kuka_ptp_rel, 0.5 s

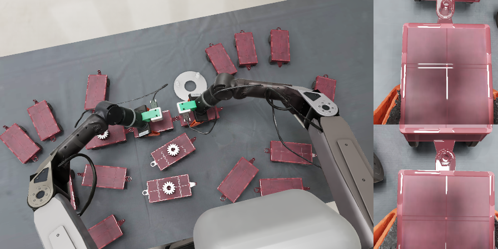R joints 22 164 -104 -3 -55 -33, 506 -11 37, 1 48 -88, 100 -1 1, 75. L joints -22 152 -104 -9 55 53, 508 132 34, -2 -51 -86, -100 3 0, 75. Camera 214 82 923, 28 -8 -96, -26 -97 0

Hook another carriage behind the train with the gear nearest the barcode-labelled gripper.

R: PTP_REL {A1 0.84, A2 -0.95, A3 1.89, A4 -0.27, A5 0.06, A6 1.29}
R: GRIP(90.3)
L: PTP_REL {A1 -0.72, A2 -0.11, A3 0.47, A4 -0.74, A5 0.38, A6 0.05}
L: GRIP(98.4)
